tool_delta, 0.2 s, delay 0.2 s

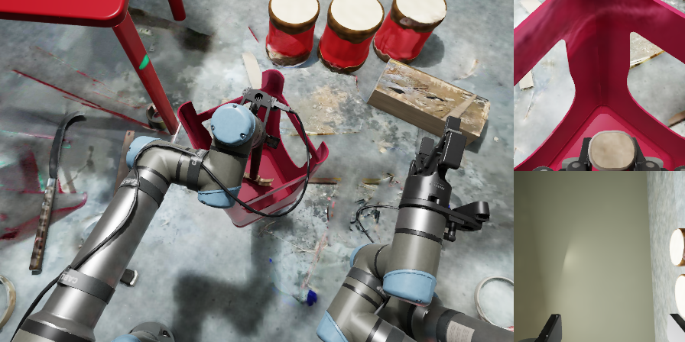R 351 544 295, 35 -6 94, 2 100 6, 88. L 7 782 402, 18 90 40, 91 1 -42, 33. Camera 1080, 0 93 36, 100 0 0

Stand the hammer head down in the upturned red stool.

R500500500500500500500 L497500505500500500468
